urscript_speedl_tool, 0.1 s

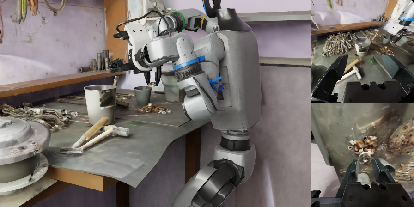R -10 168 1159, 1 100 0, -91 1 42, 29. L -77 82 862, -53 27 81, 83 -7 56, 82. Camera 272, 0 21 98, 100 1 0

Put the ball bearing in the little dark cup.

speedl(in_tool([-0.129, 0.130, -0.014, -0.06, 0.01, 0.01]), a=5) # right
rq_move(185) # right
speedl(in_tool([0.000, 0.000, 0.000, 0.00, 0.00, 0.00]), a=5) # left
rq_move(0) # left
